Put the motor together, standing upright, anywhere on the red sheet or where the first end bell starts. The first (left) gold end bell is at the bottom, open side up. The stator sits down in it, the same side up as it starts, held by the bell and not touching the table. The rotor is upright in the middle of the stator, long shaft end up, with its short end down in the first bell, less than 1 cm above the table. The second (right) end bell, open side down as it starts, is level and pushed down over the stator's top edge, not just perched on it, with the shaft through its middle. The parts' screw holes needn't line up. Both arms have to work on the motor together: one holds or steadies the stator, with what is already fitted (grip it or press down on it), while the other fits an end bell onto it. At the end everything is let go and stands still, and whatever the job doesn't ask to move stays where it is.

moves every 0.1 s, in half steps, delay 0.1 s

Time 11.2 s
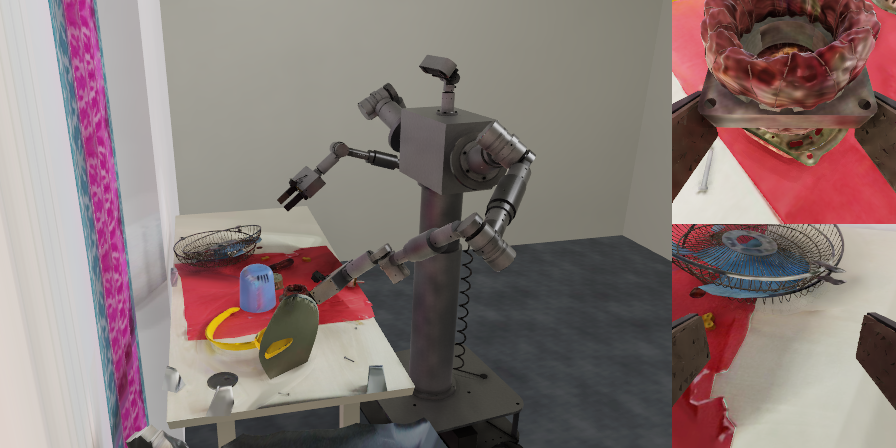C520 R449682794427562472463499593078e587659846 L477706646431565532543501590071e573615552

L500512500
L500510500
L501510503
L500512500
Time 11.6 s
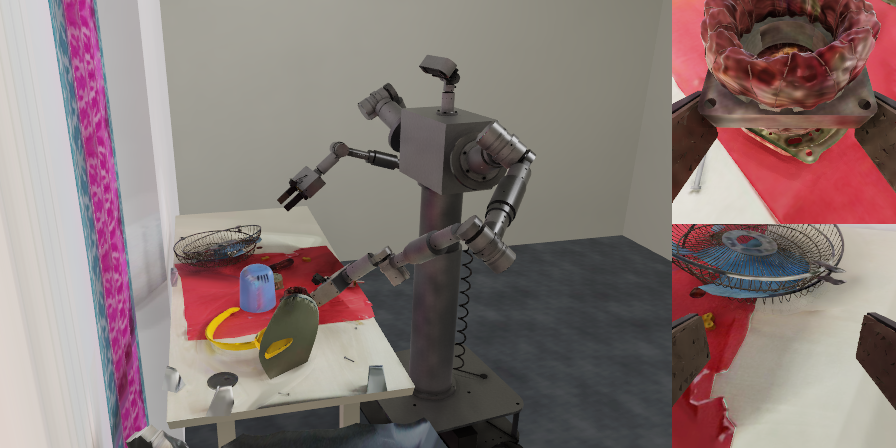C520 R449682794427562472463499593078e587659846 L477708646431565531542501591071e573617552

L500512500
L500510500
L500508500
L500508500
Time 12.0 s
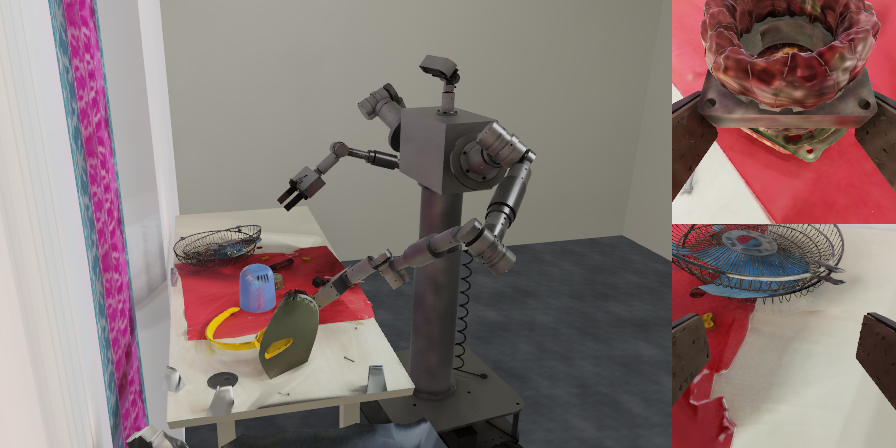C520 R449682794427562472463499593078e587659846 L477710646431565531542501591071e573619553

L500508500
L500506500
L501506498
L501506498
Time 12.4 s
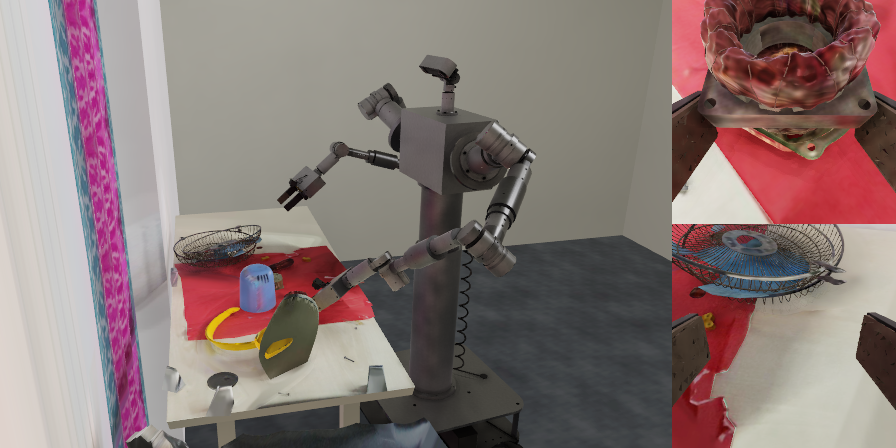C520 R449682794427562472463499593078e587659846 L477712646431565532543501591071e574620553

L500506500
L500506500
L500506500
L500506500
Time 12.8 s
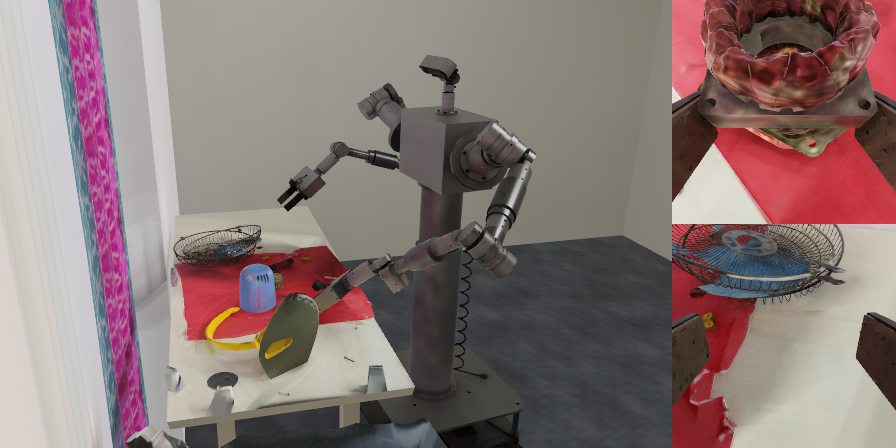C520 R449682794427562472463499593078e587659846 L477713646431565532543501590071e574621554

L500506500
L501506498
L501508498
L500504500
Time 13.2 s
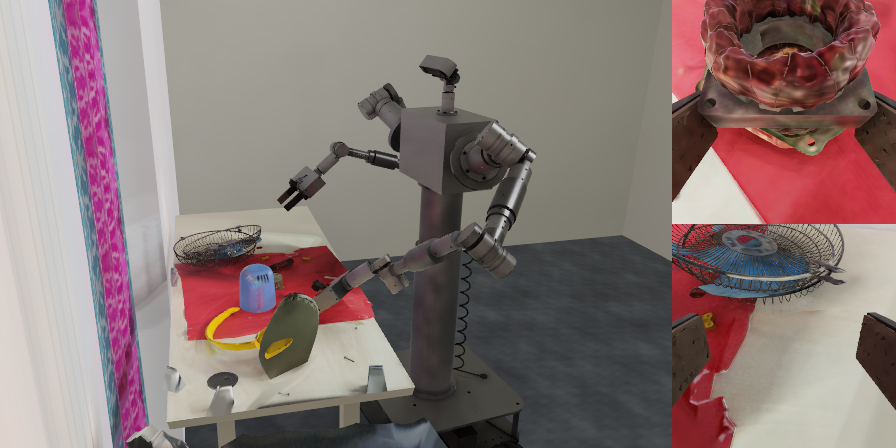C520 R449682794427562472463499593078e587659846 L477713646430564532543501590071e574621554

hold
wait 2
L511502504500504500490
L521502512500510500490
L524502515500512500490
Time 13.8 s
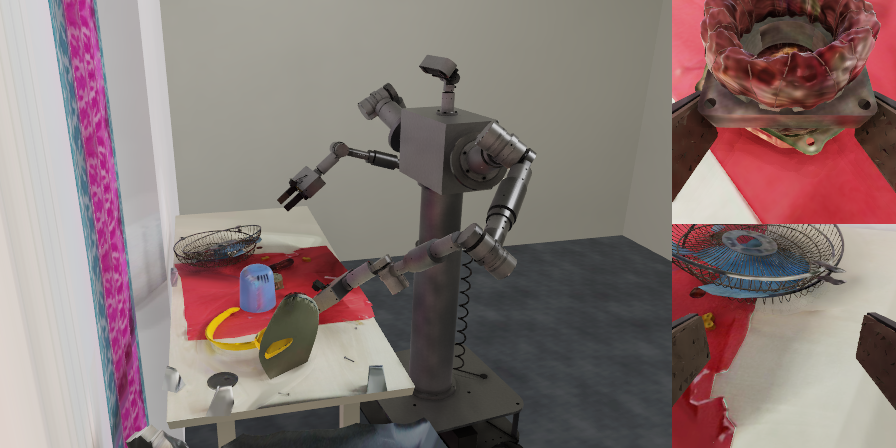C520 R449682794427562472463499593078e587659846 L478713647431564534545501589071e575621554

L524502515500512500490
L525502513500512500490
L523502513500510500490
L512500507
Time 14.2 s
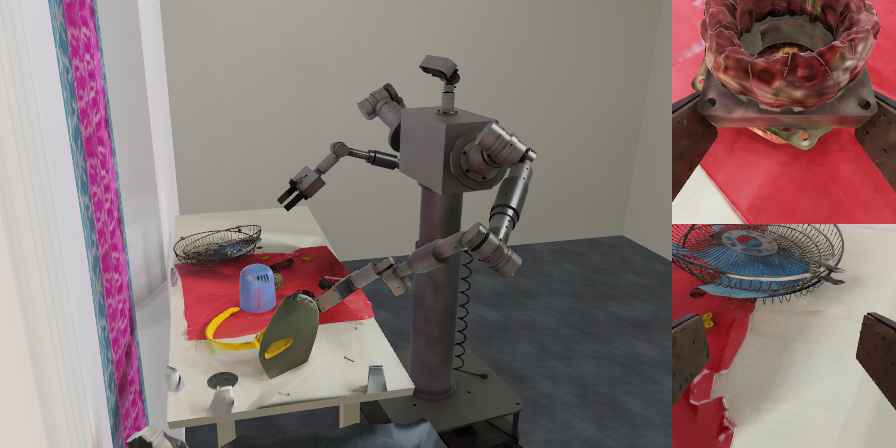C520 R449682794427562472463499593078e587659846 L483713650434564540553501585071e576621553

L511500506500506500490
L514500507500508500490
L516502508500508500490
L514502507500506500490
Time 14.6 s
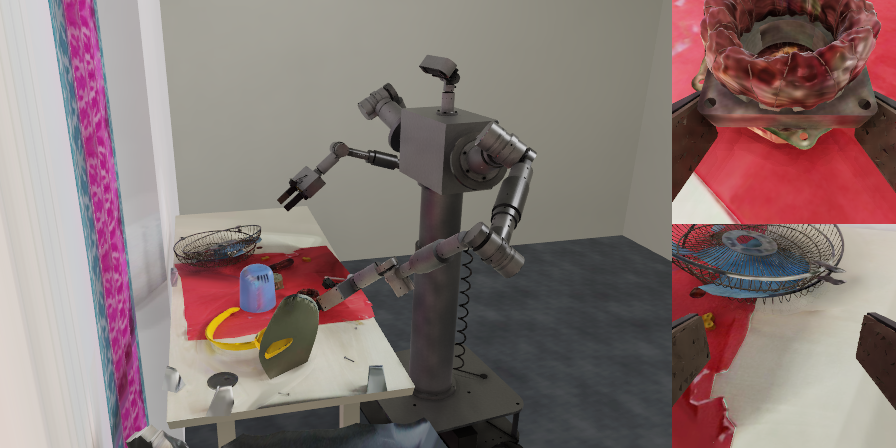C520 R449682794427562472463499593078e587659846 L485713652436564543557501582071e577620552

L512500509500506500490
L512500507500506500490
L512500507
L509502505500504500490
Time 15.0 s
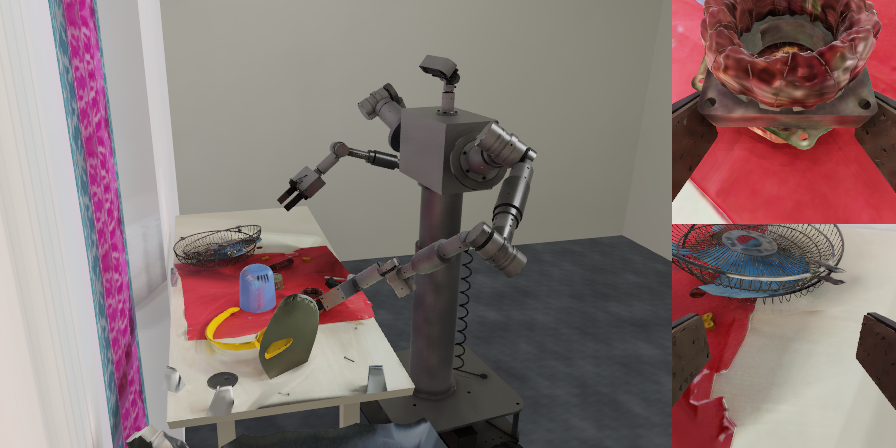C520 R449682794427562472463499593078e587659846 L488713653438564545560501580071e578620551

L509502505500506500490
L507500505
L508500503501502498490
L508500503500504500490
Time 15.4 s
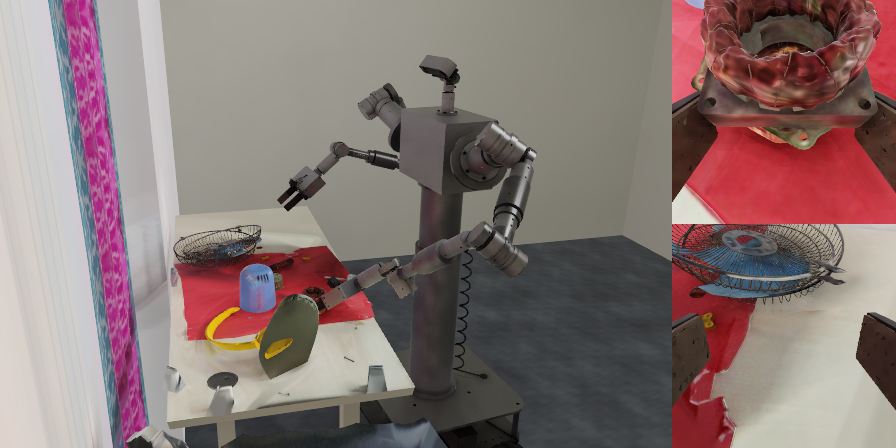C520 R449682794427562472463499593078e587659846 L489713654439564547562501578071e579620551

L507502505
L505502504
L506500502501502498490
L502500501
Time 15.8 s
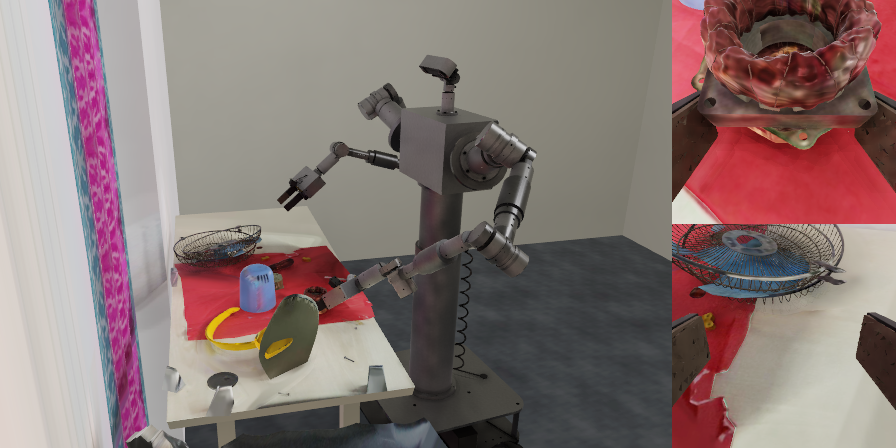C520 R449682794427562472463499593078e587659846 L490713655440564548563501577071e579620551

L499500497
L495502496
L495502496
L497500497
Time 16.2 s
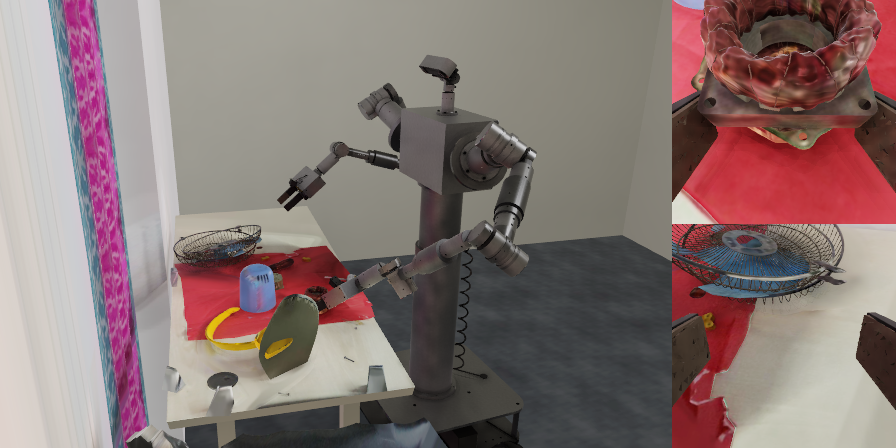C520 R449682794427562472463499593078e587659846 L490713655441564549564501577071e579619551

L496500494
L495500496
hold
hold
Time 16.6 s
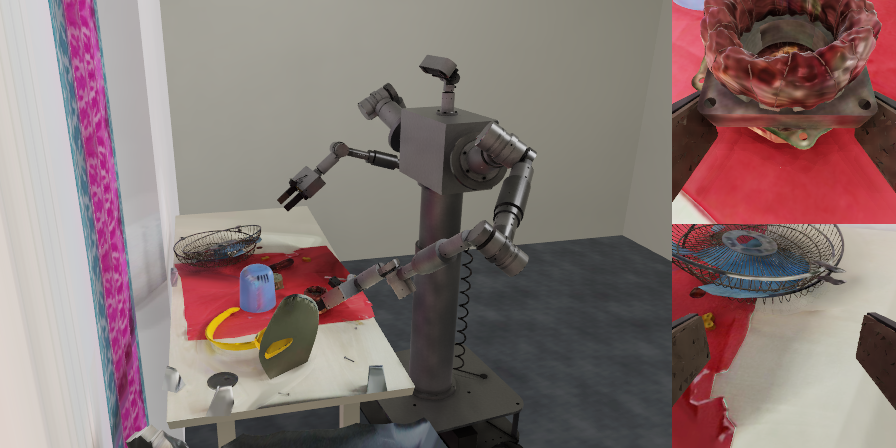C520 R449682794427562472463499593078e587659846 L490713655441564550565500576071e579619551

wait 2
L500498500
L500494500
L498496499
L494498498
L494500500
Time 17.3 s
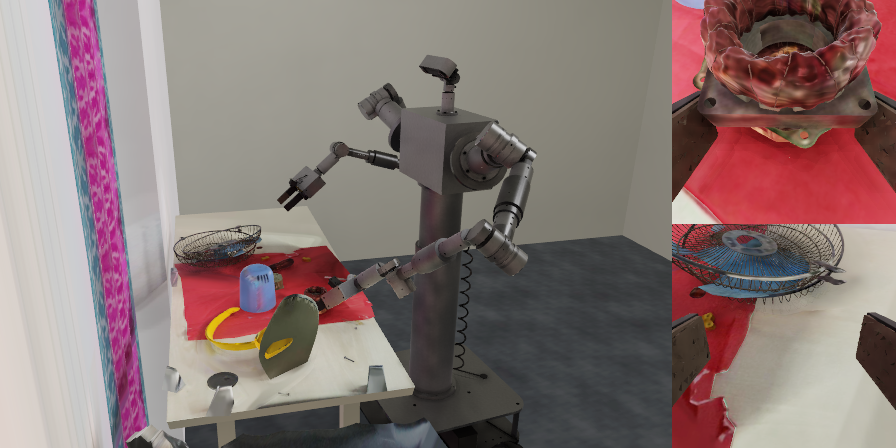C520 R449682794427562472463499593078e587659846 L490713655441564549564500576071e578618551

hold
L499502502
L500504500
hold
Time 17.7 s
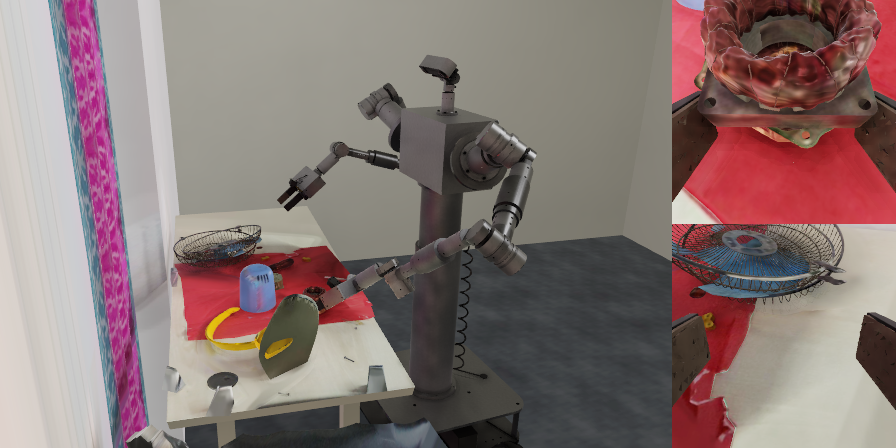C520 R449682794427562472463499593078e587659846 L489713655441564549564501576071e578618551

hold
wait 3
R502504494498500499500e498502499
R501512479491500495500e490508498
R502524458483500488500e476518496
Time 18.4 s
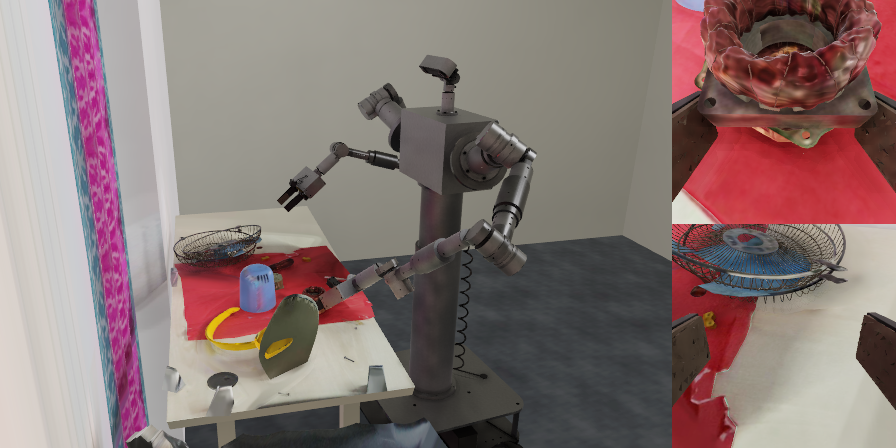C520 R449684791429563469463504593078e584661846 L489713655441564549565501576071e578619551

R507532434477500481500e462526493
R511540412473498475500e452532491
R516546393469498469500e441536487
R524546377467496462500e432540484
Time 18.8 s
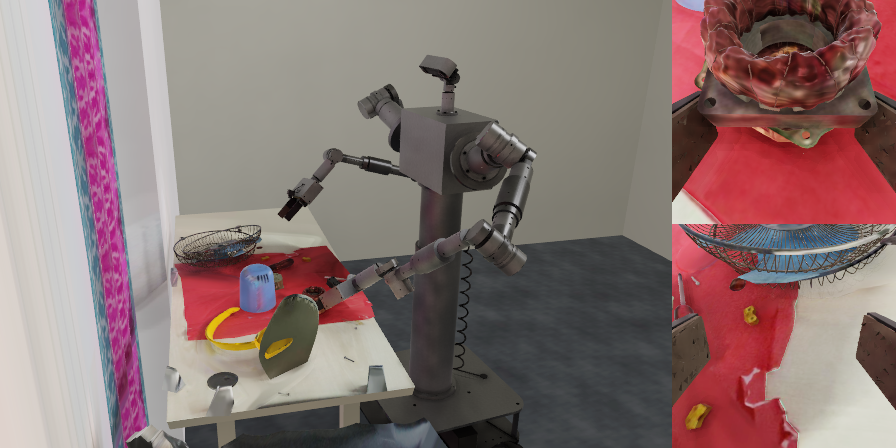C520 R452692775440568457466528590078e576666844 L489713655441564549565501576071e578619551

R535544364466494458500e422540480
R545542354468494454500e415538475
R554538352474492450500e407536468
R564532353481490446500e397534460
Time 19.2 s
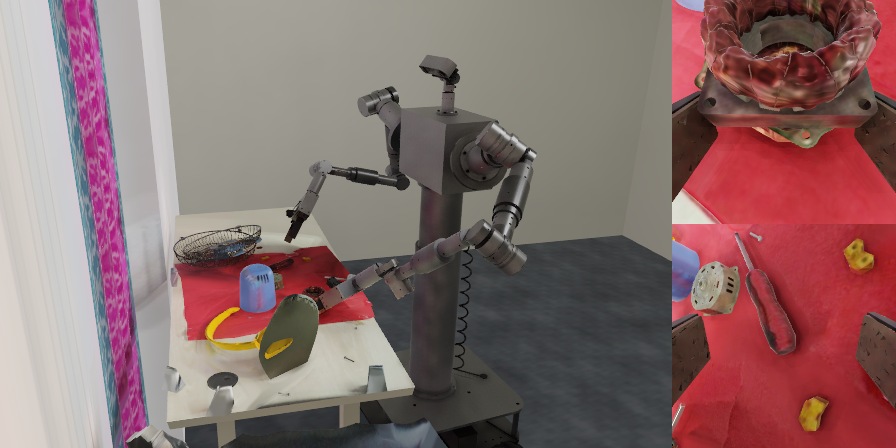C520 R463703742472573437482560578078e556674837 L489713655441564549565501576071e578619551

R572526360488490445500e392528456
R578520373496490445500e392520452
R579516388504490448500e393512448
R577514407512490451500e392504446
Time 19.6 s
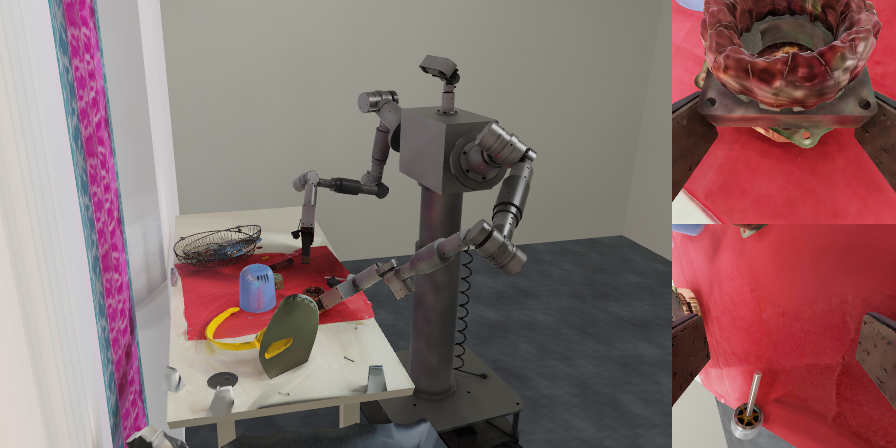C520 R478708718502576435501565576078e537678829 L489713655441564549565501576071e578619551

R572512426519492454500e393496442
R563508444526494458500e396488441
R554506458530496464500e401482438
R540502472534498470500e409476441
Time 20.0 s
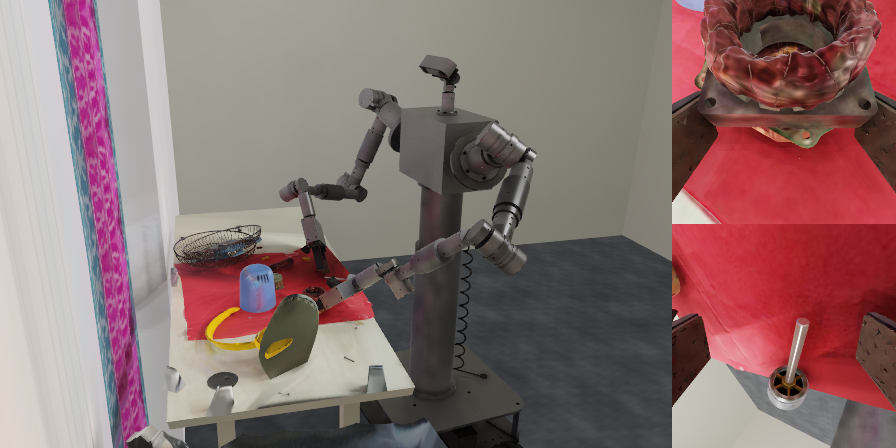C520 R492711706530581450518547586078e516676817 L489713655441564549565501576071e578619551

R527500484536500477500e417470442
R515496493536502483500e426468447
R509494499535504487500e435466451
R501492503531506490500e444468456
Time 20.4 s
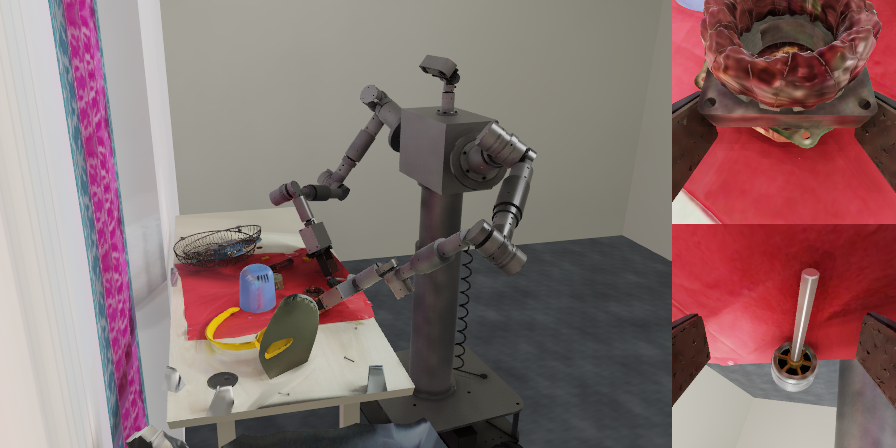C520 R497710705543586473526516595078e500670805 L489713655441564549565501576071e578619551

R497490503527506495500e454470462
R494490504522504497500e462474469
R495492502516504497500e474480478
R495496502511502500500e486488486
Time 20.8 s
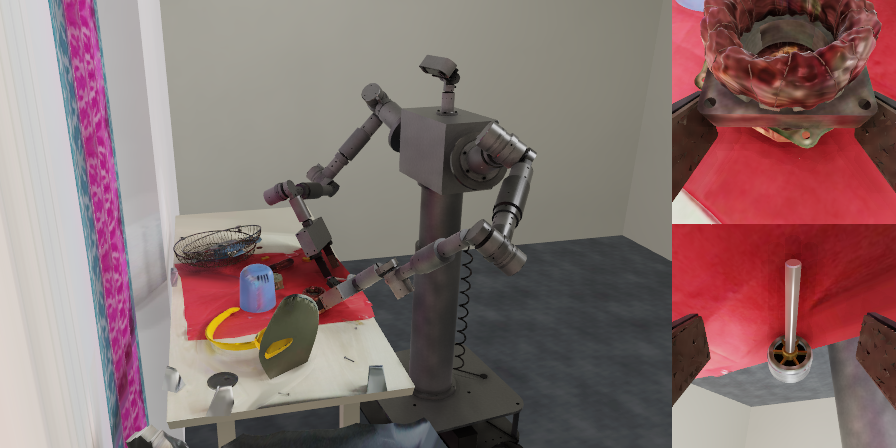C520 R496709705545588485530501595078e493665800 L489713655441564549565501576071e578619551

Re494496493
hold
hold
hold
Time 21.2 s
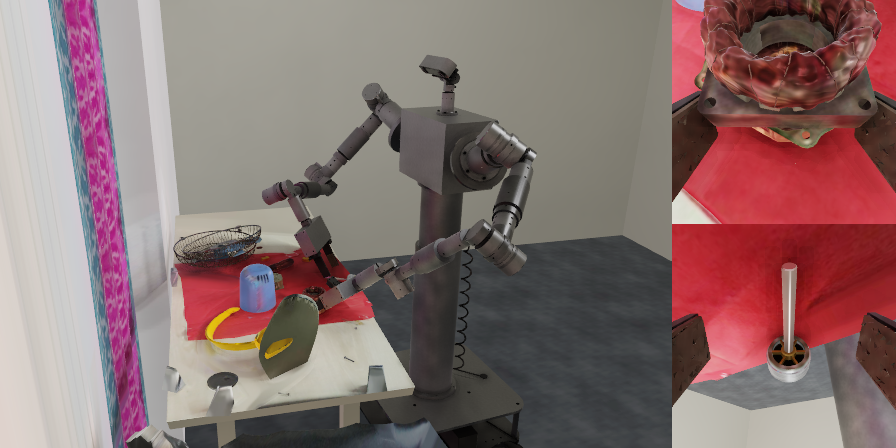C520 R496709705544588486530500595078e492664799 L489713655441564549565501576071e578619551

hold
R508510501500500500464
R515520501500500500464
R516522502500500500482
R515522499500498500482
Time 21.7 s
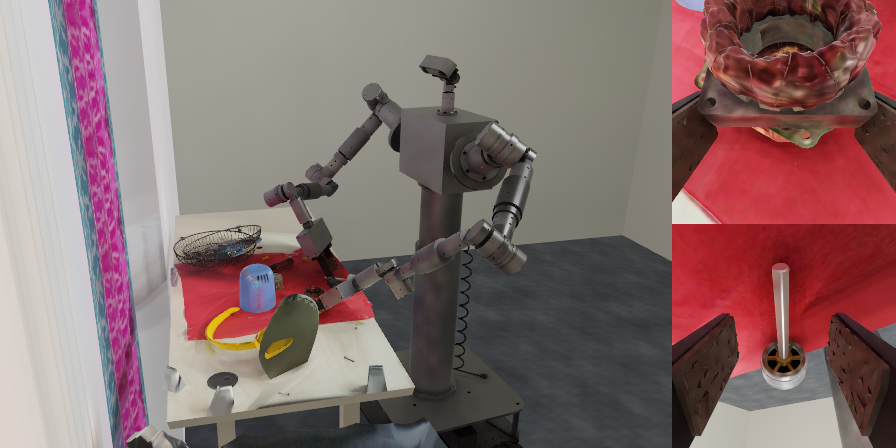C520 R498712706545588487530500596039e493665799 L489713655441564549565501576071e578619551

R511524498500498500484
R510518497500500500494
R510520497
R512524496
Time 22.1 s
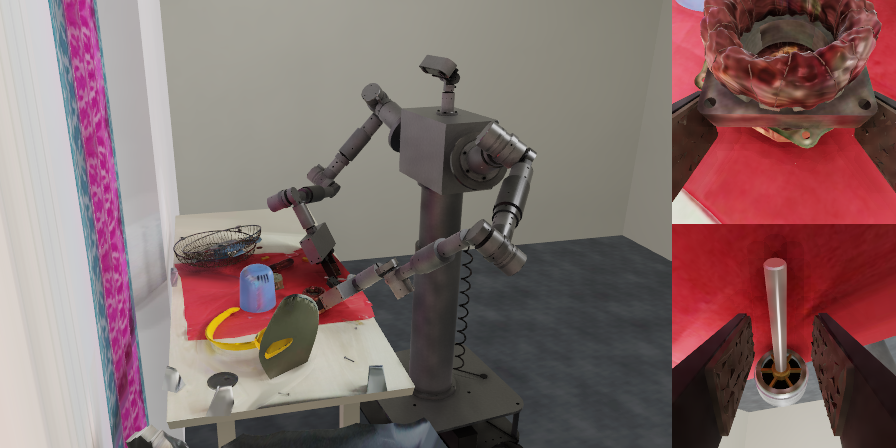C520 R500716705544589486530500596029e495666800 L489713655441564549565501576071e578619551

R507516498
R502504501500500500471
R500500500500500500471
R500500500500500500489
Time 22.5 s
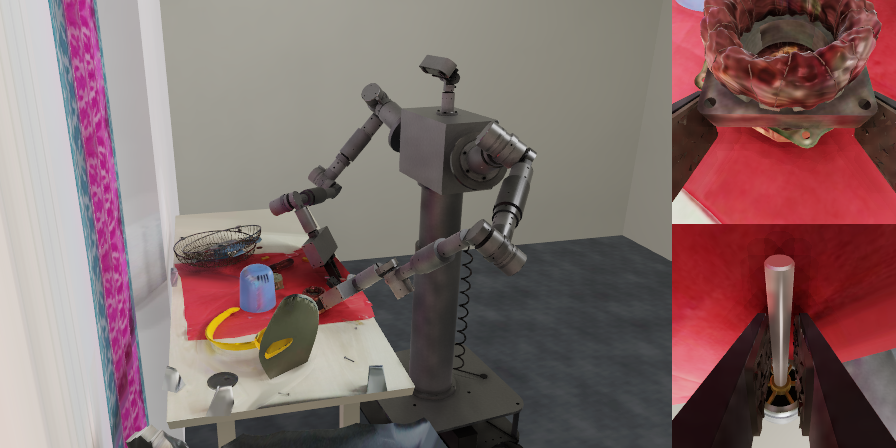C520 R501718705545589487529500596007e496667800 L489713655441564549565501576071e578619551

R500500500500500500494
R500500500500500500493
R500500500500500500493
R500488500
R500476500
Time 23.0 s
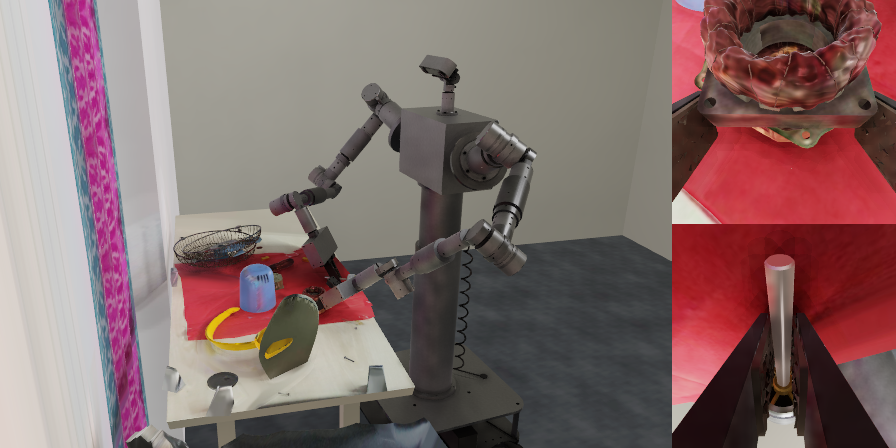C520 R501718705544589487530500596008e495667800 L489713655441564549565501576071e578619551

R498472499
R498470499
R497476501
R497476501
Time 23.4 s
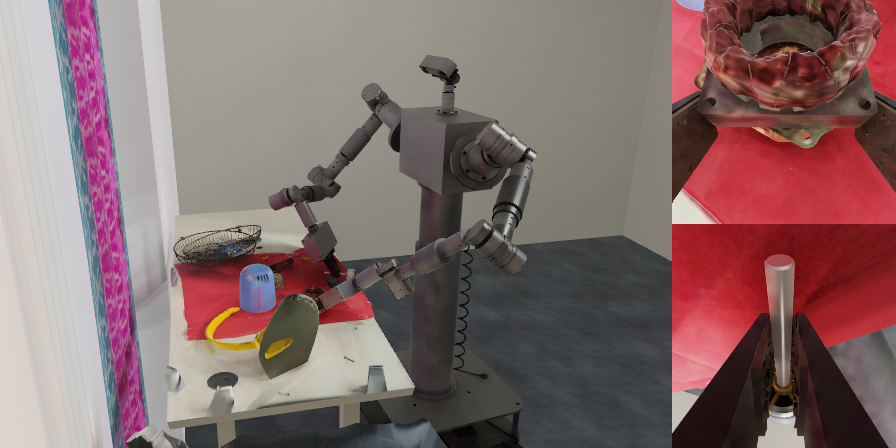C520 R501712705544589487530500596008e494666799 L489713655441564549565501576071e578619551

R498474499
R498472499
R498470499
R498476499
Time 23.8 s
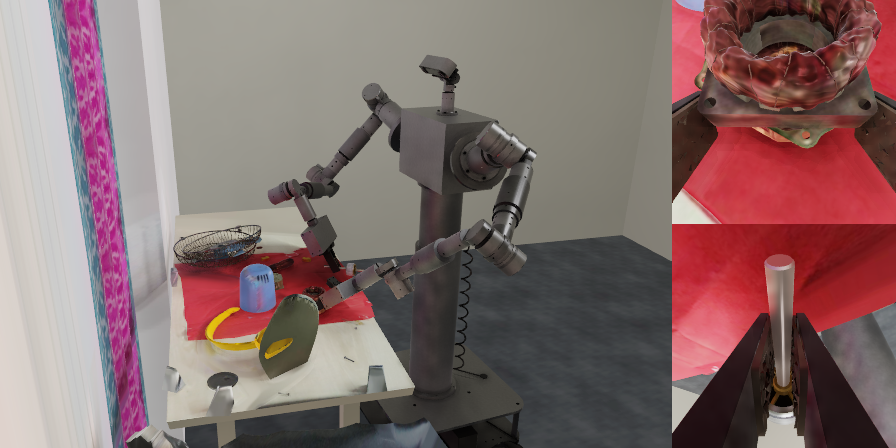C520 R501706705544589487530500596008e493665798 L489713655441564549565501576071e578619551

R500488500
hold
hold
hold
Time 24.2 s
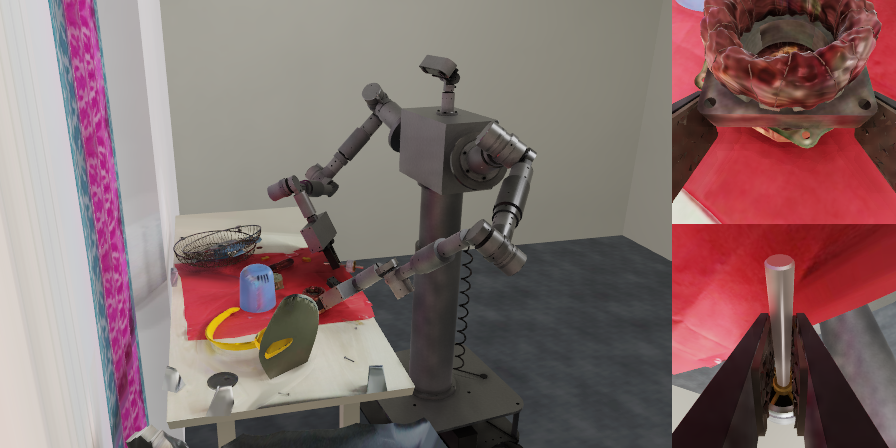C520 R501705705544589487530500596008e493665798 L489713655441564549565501576071e578619551

R499500497498498499493e500500500
R499500496496496501493e502502501
R502500490491494501493e504502501
R502498484487490502493e506504500
R503498480484486503493e507504498
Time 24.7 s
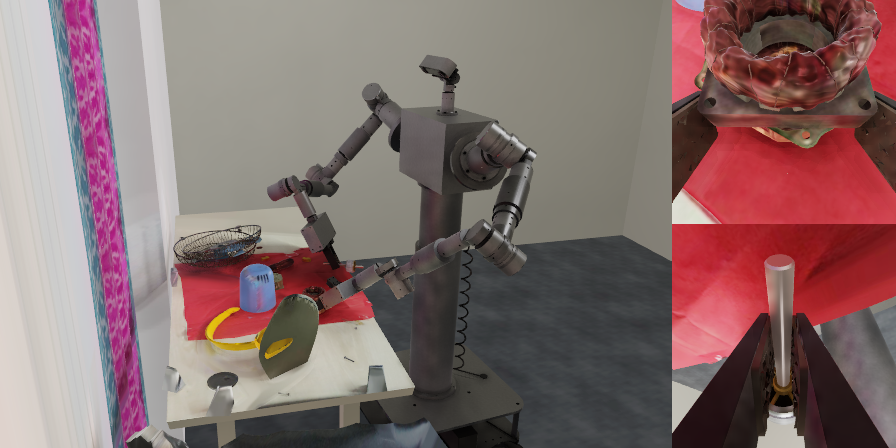C520 R500705704544588484525505597008e493665798 L489713655441564549565501576071e578619551

R503498475481484506493e509504499
R502498471478480507493e511506500
R501496468474478507493e511506498
R502494465471478509493e513508500
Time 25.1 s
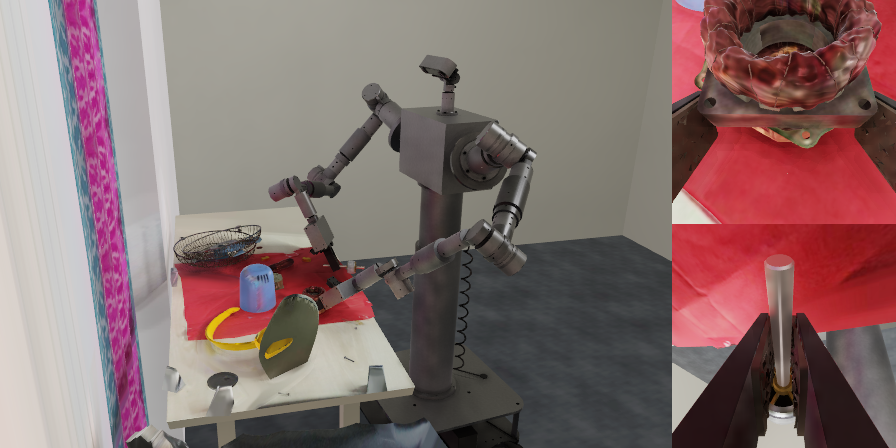C520 R501704698543587476510522597008e495666798 L489713655441564549565501576071e578619551

R501492462471476511493e515508499
R500490460469474514493e516508497
R498488459467474516493e517508500
R499486457464472517493e517508500
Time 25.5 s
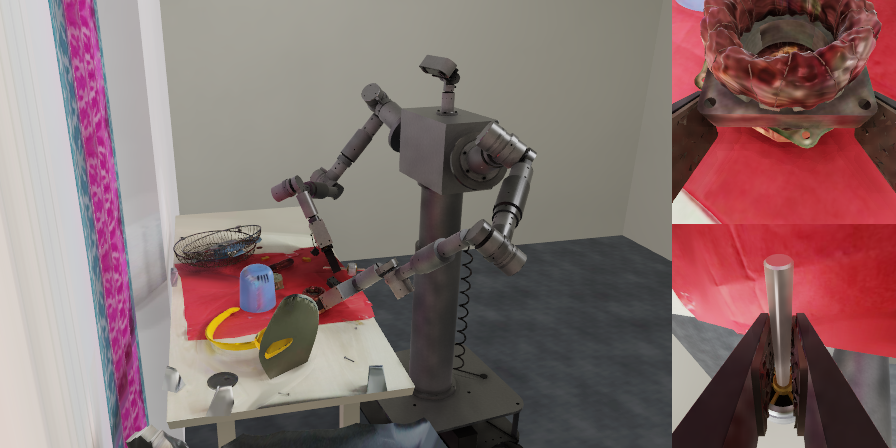C520 R500702688540584462484547587008e499668798 L489713655441564549565501576071e578619551

R497486456465472519493e517508500
R495484456465472521493e520508499
R493480455463472525493e520508499
R490478456463474527493e522508499
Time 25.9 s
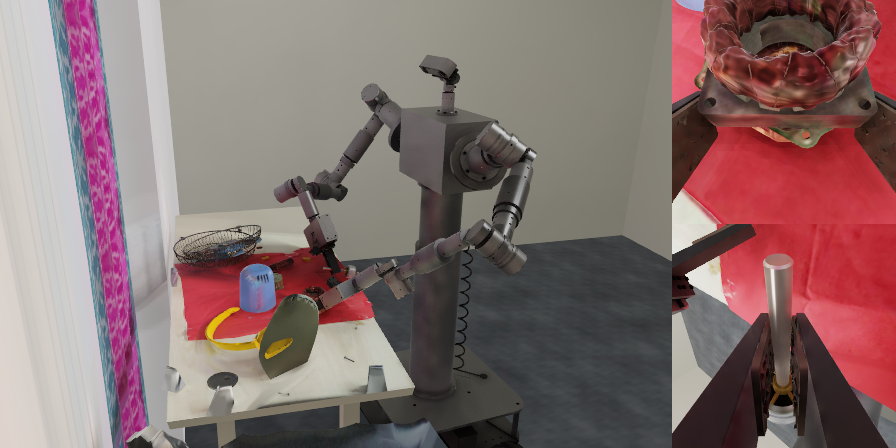C520 R499699680536579450460561568008e502670798 L489713655441564549565501576071e578619551

R490476458464474527493e522508499
R487474459466476530493e520508497
R485474458467476533493e520508497
R484472462467478533493e520506497
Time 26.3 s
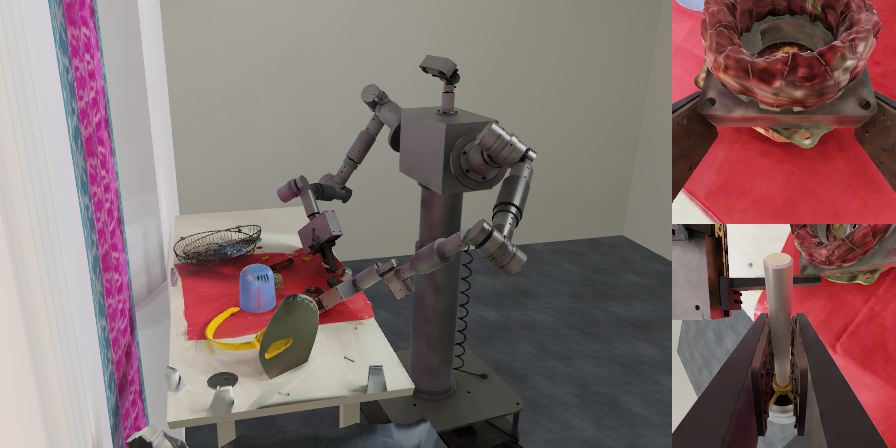C520 R496693670529571436432563538008e507671797 L489713655441564549565501576071e578619551

R483472464469478533493e520506499
R482470468471480534493e520506499
R481470470472484535493e520506499
R481470472474486535493e520506499
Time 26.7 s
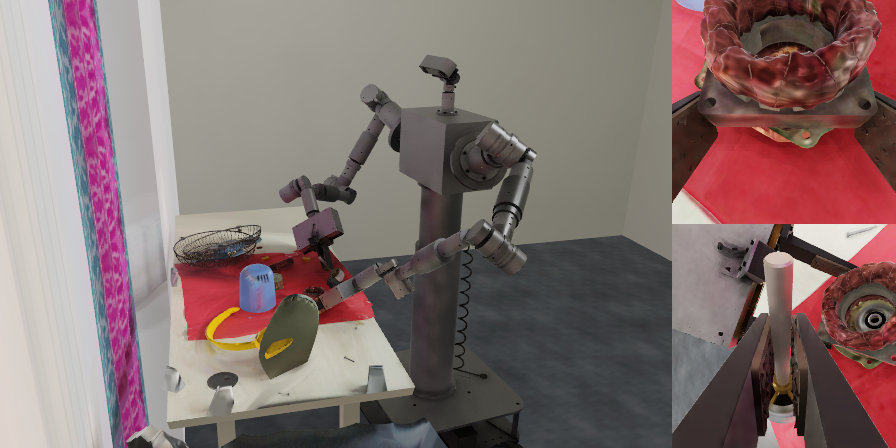C520 R493687664523563426415550517008e511673797 L489713655441564549565501576071e578619551

R479472475475486533493e518506498
R478472477478488532493e518504498
R479474482480490531493e516504497
R480476484483490530493e513504498
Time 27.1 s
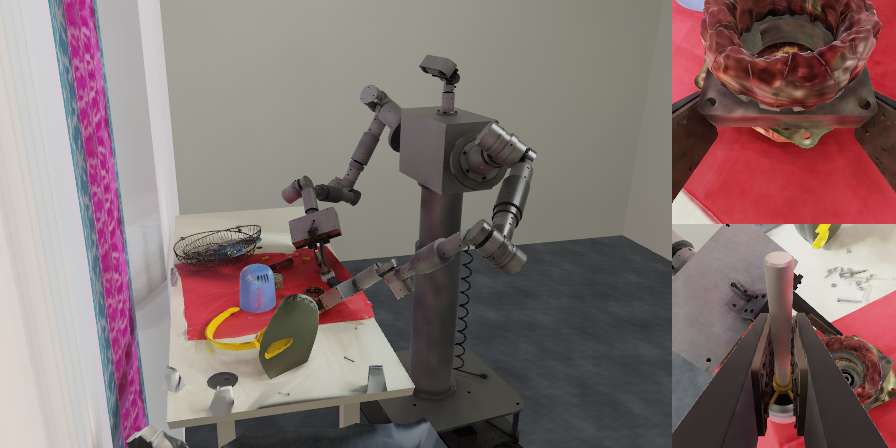C520 R488681659515554417403526499008e515674797 L489713655441564549565501576071e578619551

R481478487485492529493e511502498
R483480488487494525493e511502498
R485480488488496521493e511502498
R486484493491496520493e509502499
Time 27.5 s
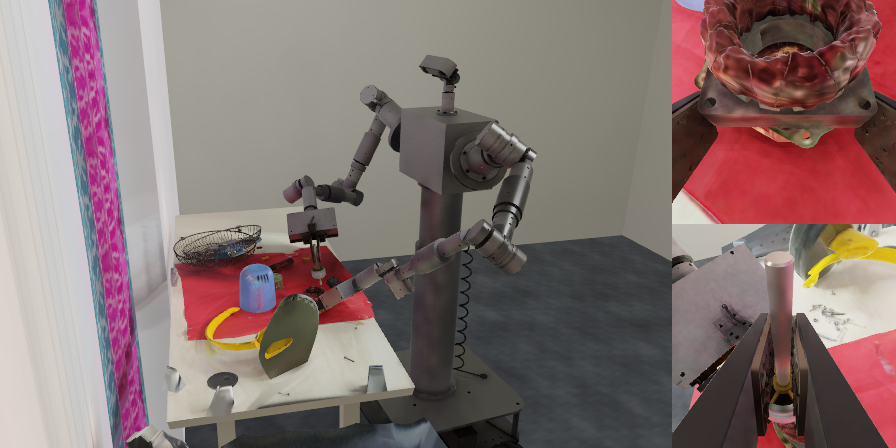C520 R485677657510549414401509494008e517674797 L489713655441564549565501576071e578619551

R489488494494496517493e507502498
R493492495496498511493e504500499
R496494499496500505493e504500501
R498498499e502500501
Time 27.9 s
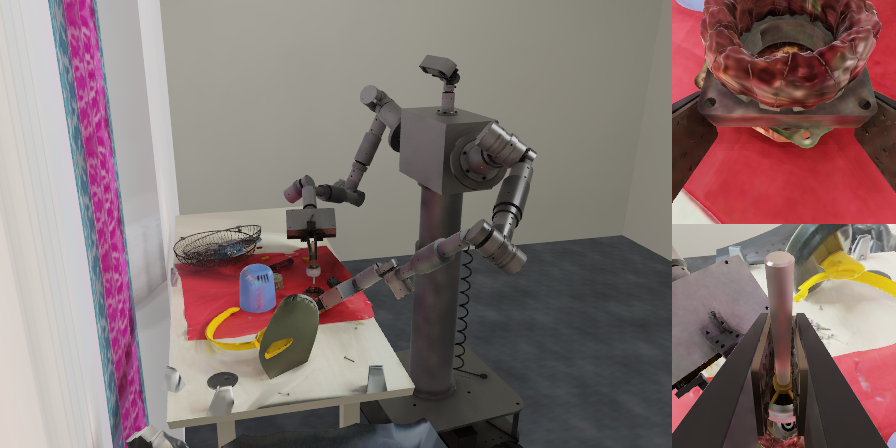C520 R483675656507547412400500492008e518674797 L489713655441564549565501576071e578619551

hold
hold
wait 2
R500508500
R500514500
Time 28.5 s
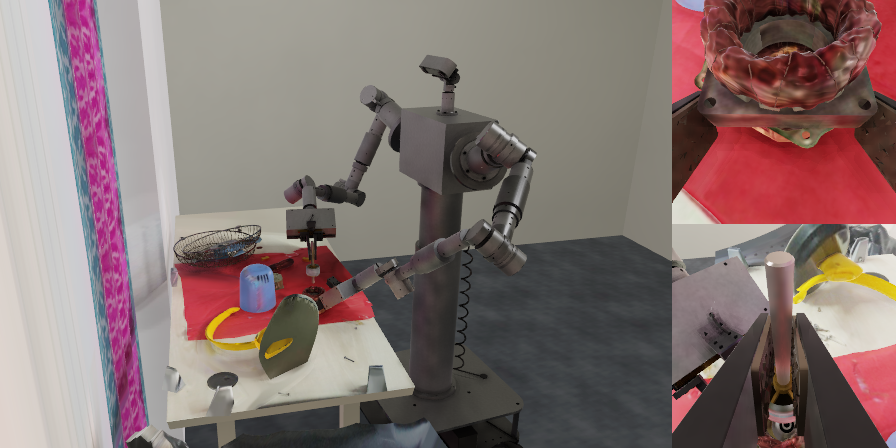C520 R483675656507546412400500492008e518675797 L489713655441564549565501576071e578619551

R502516501
R502514501
R502512501
R502512501
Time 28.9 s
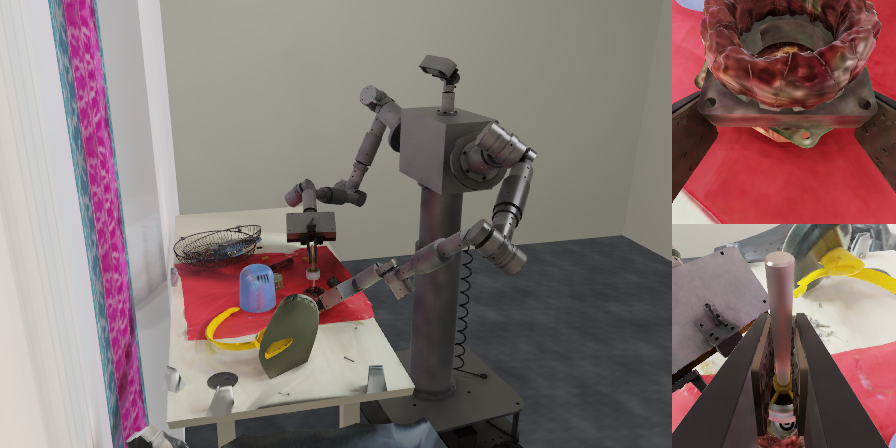C520 R483678656507546412400500492008e519675798 L489713655441564549565501576071e578619551

R502512501
R500510500
R500508500
R502508501
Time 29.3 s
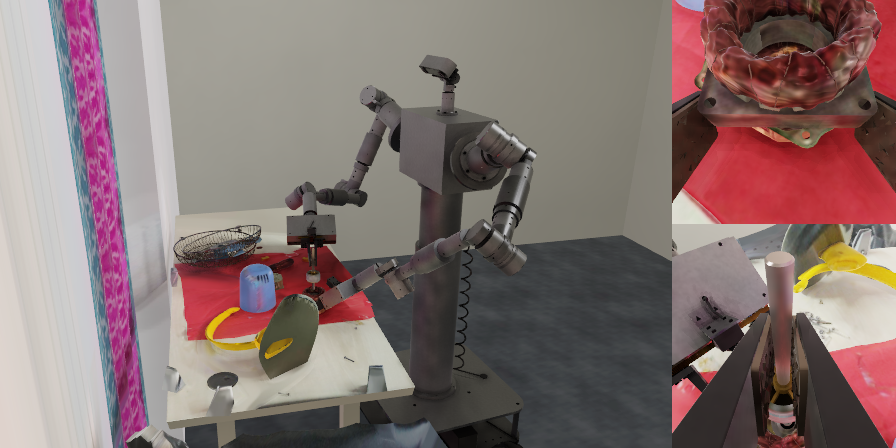C520 R483681657507546412400500492008e520675799 L489713655441564549565501576071e578619551

R502508501
R502508501
R502508501
R500508500
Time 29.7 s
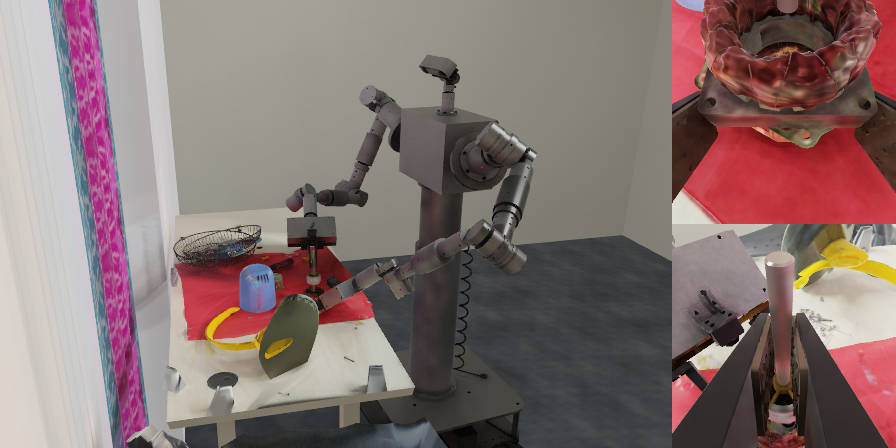C520 R483683657507546412400500492008e521676799 L489713655441564549565501576071e578619551

R500508500
R502508501
R502508501
R500506500
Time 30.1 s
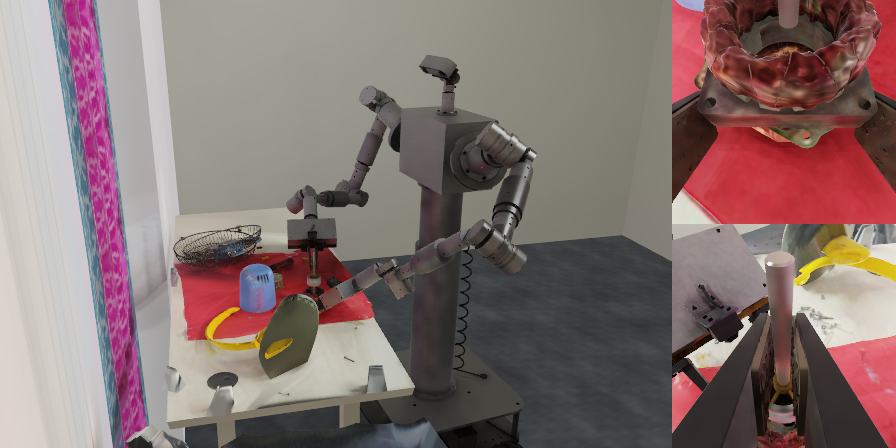C520 R483684657507546412400500492008e521676799 L489713655441564549565501576071e578619551

hold
hold
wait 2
R501512498
R499524497
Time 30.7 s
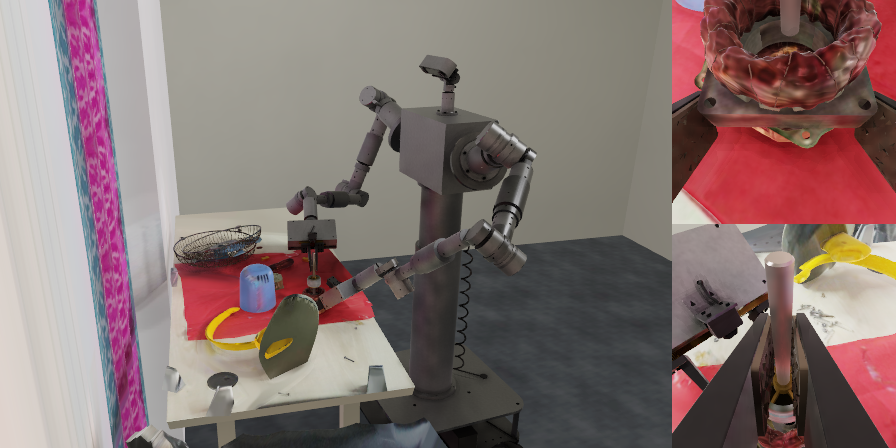C520 R483686657507546412400500492008e522676800 L489713655441564549565501576071e578619551

R499518497
R500518500
R500524500
R500518500
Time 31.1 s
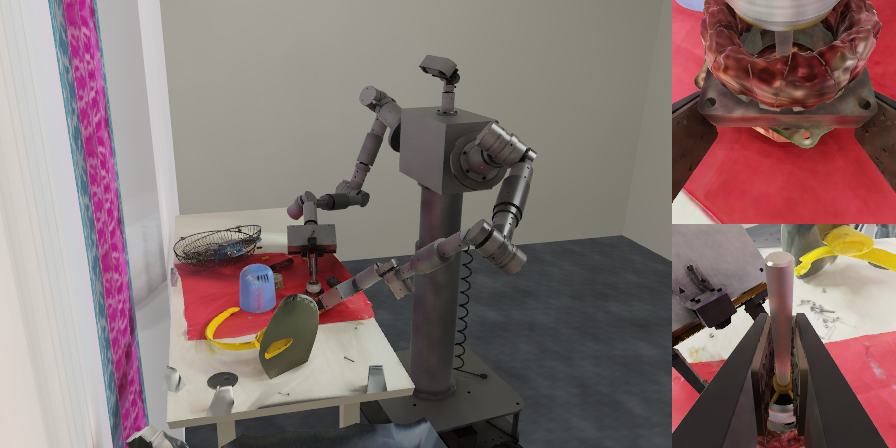C520 R483690656507546412400500492008e523676801 L489713655441564549565501576071e578619551

R501518503499500504493
R503524503495500507493
R505526504494500504493
R503524503494500504493
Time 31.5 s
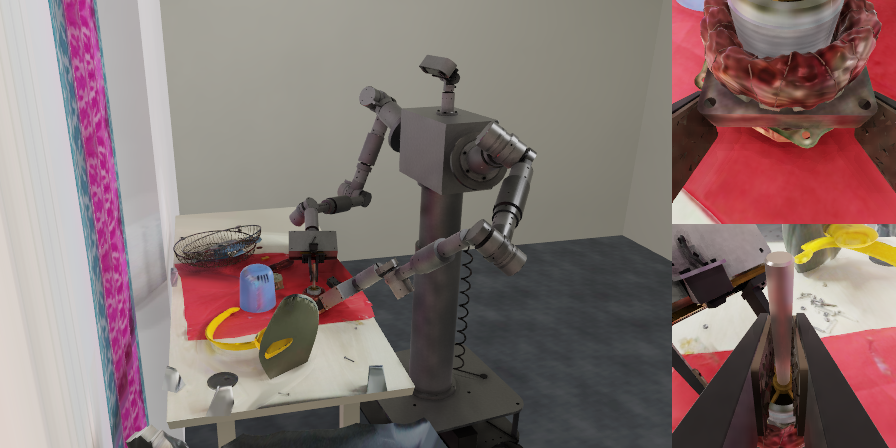C520 R484695657506544410400496492008e525677802 L489713654441564549564501577071e578619551

R502522501
R502520501497500503493
R499510496513500500493
R498504489529502498493
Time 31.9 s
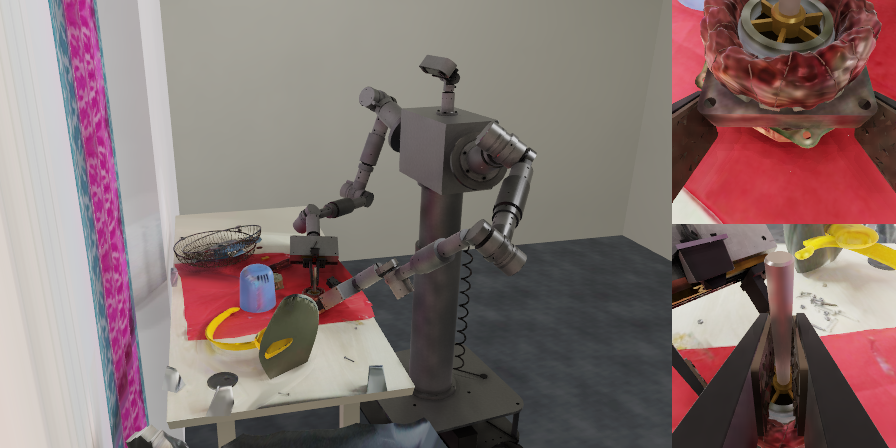C520 R484696656505544410400495492008e526677803 L489713654441564549564501577071e578618551

R499504496516500514493
R502506505499498527493
R505510508495500519493
R500504506490498503493
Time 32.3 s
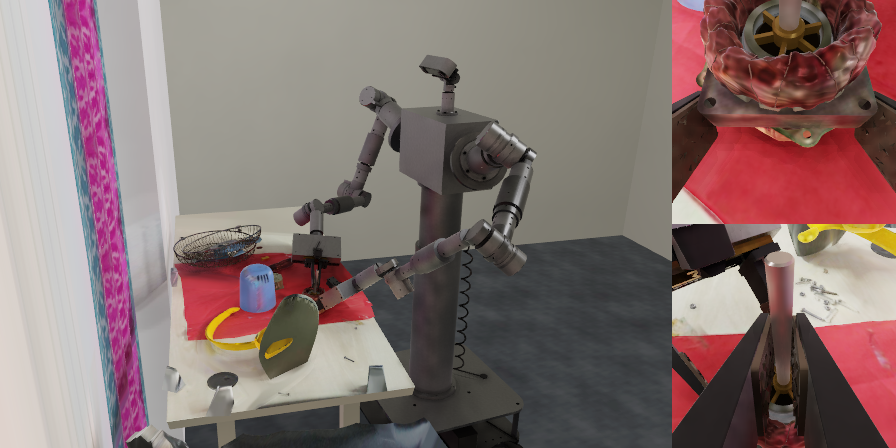C520 R485698656500550413401485492008e524677802 L489713654441564549565501576071e578619551

R493502506486498491493
R491500507485500488493
R495500507488500491493
R500500500499500496493
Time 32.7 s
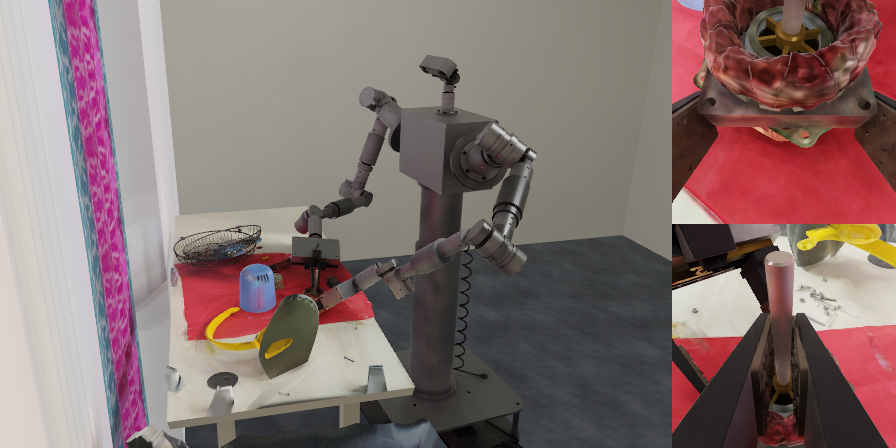C520 R484698657503541409401489491008e525678805 L489713654441564549565501576071e578619551

R502500494507500498493
R503498492510500502493
R502498494510500502493
R502498494506500500493
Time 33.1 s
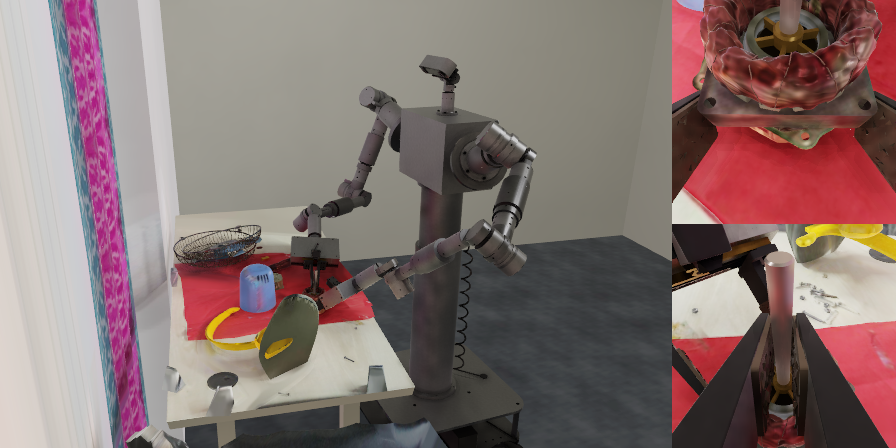C520 R484698656503547412401490492008e524677804 L489713654441564549564501576071e578619551

R499500497501500496493
R495502502499500491493
R492502504500500489493
R493502502500500489493
